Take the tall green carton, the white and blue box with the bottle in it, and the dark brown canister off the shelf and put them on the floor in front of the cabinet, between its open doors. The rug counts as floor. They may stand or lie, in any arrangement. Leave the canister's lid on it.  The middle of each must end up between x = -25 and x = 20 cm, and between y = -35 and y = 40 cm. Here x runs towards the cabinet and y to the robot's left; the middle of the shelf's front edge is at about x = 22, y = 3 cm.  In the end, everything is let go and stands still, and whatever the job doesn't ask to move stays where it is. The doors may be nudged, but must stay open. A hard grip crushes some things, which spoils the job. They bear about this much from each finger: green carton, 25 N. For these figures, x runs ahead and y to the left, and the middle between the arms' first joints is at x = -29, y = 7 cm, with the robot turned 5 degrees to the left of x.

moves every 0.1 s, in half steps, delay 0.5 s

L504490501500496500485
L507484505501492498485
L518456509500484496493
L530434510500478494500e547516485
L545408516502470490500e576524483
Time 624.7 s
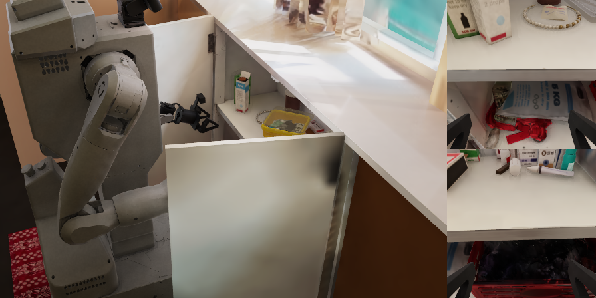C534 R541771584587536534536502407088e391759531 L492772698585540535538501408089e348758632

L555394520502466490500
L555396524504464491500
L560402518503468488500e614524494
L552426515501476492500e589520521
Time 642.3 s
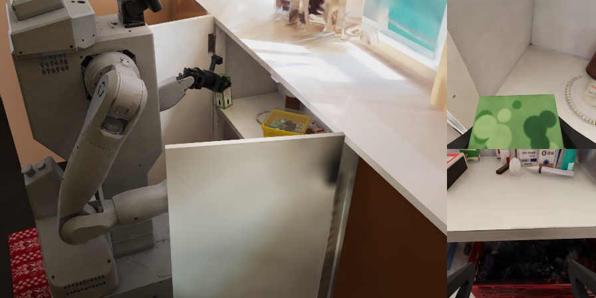C534 R541771584587536534536502407088e391759531 L502737713566541563569500428051e376767648

L468666364497540503500e378438530
L483674381498536506500e421456531
L494660413500526511500
L511622446502518505500
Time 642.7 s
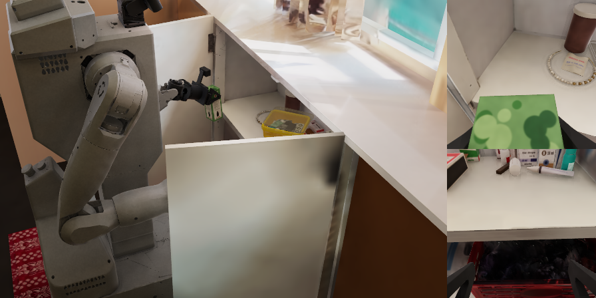C534 R541771584587536534536502407088e391759531 L494745699572540556561500421051e356762648

L531598450501516496500
L530612443500518500500
L530622443499516504500
L532618446499514504500
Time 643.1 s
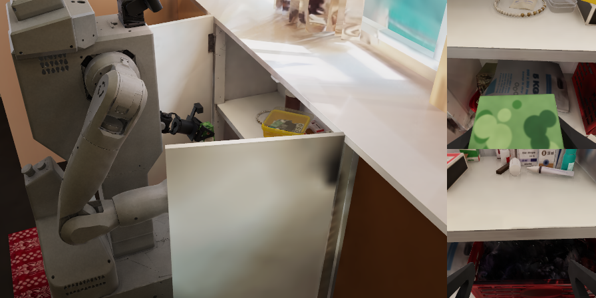C534 R541771584587536534536502407088e391759531 L488781673582546535539500408051e337753652

L540614449499514502500
L542612448499516502500
L545616453499514504500e571530479
L548616457500514506500e578530478
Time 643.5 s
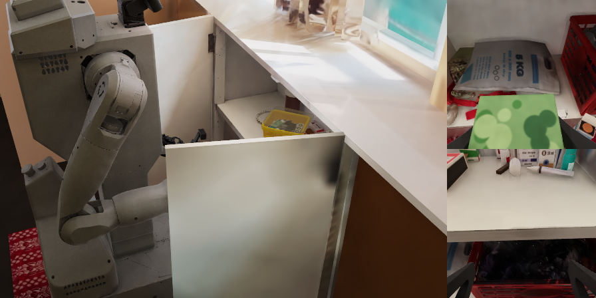C534 R541771584587536534536502407088e391759531 L493799664585546526529500404051e340755654

L552614456499514508500
L554614457497518507500
L555612470498516506500
L552614478500514506500
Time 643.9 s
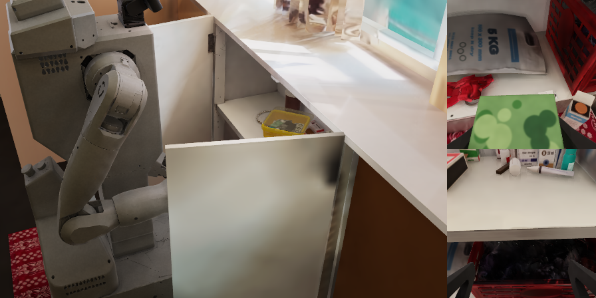C534 R541771584587536534536502407088e391759531 L500828652585550515518500402051e353761653

L544598483500510504500
L535586484501508503500
L525558486
L517542485
